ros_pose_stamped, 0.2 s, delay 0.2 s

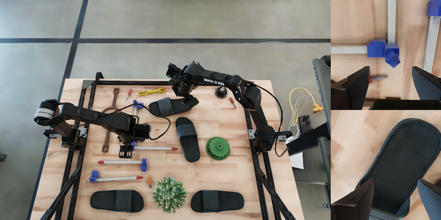R 229 -62 80, 0 13 -99, -80 -60 -8, 46. L -12 184 95, -1 3 -100, -100 1 1, 46. Camera -294 14 1054, 43 0 -90, 1 -100 0
right_pose: {position: {x: 0.2287, y: -0.0622, z: 0.0805}, orientation: {x: -0.893, y: 0.446, z: 0.030, w: 0.058}}
right_gripper: {position: 0.0463}
left_pose: {position: {x: -0.0123, y: 0.1845, z: 0.0953}, orientation: {x: -0.703, y: 0.711, z: 0.012, w: 0.008}}
left_gripper: {position: 0.0463}

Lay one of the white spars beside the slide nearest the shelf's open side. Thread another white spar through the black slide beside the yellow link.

right_pose: {position: {x: 0.2271, y: -0.0211, z: 0.1017}, orientation: {x: -0.971, y: 0.186, z: 0.023, w: 0.148}}
right_gripper: {position: 0.0460}
left_pose: {position: {x: -0.0125, y: 0.1842, z: 0.0952}, orientation: {x: -0.703, y: 0.711, z: 0.012, w: 0.007}}
left_gripper: {position: 0.0455}
